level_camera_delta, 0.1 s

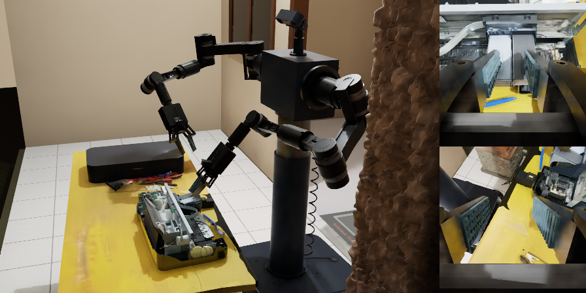R -132 690 1851, 41 77 -49, -77 0 -64, 49. L -94 762 1603, -62 76 -19, -30 0 95, 29. Camera 873, 0 34 94, 100 0 0

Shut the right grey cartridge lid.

R500500500500500500501 L500502500500499500499
